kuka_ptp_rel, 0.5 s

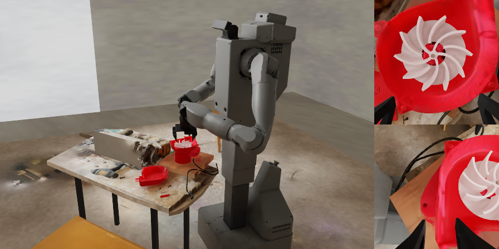R joints 14 -50 24 129 3 -29 58, 280 -94 187, -2 68 -74, 100 2 -1, 33. L joints 30 40 -58 -120 -29 49 84, 369 17 205, -7 -28 -96, -97 25 0, 89. Camera 967 1697 949, -32 -88 -34, -94 34 0

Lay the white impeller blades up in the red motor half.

R: PTP_REL {A1 3.41, A2 -4.80, A3 -7.37, A4 2.54, A5 -5.57, A6 0.90, A7 1.10}
R: GRIP(34.0)
L: PTP_REL {A1 2.21, A2 2.66, A3 2.13, A4 -2.02, A5 2.27, A6 -0.15, A7 2.81}
L: GRIP(90.0)
